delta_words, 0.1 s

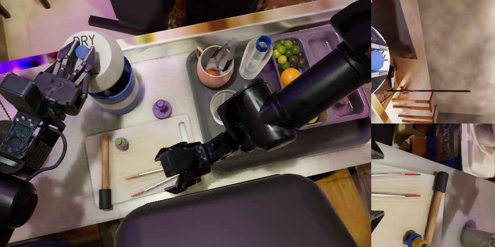R -51 757 44, -68 70 -24, -33 0 94, 70. L -200 548 267, 35 13 93, 93 5 -36, 28. Camera 821, 0 98 22, 100 0 0

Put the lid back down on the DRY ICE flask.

R right 0 tipaway 0 open 1 L right 10 down 31 away 6 tipnear 6 cw 6 tipleft 1 close 19
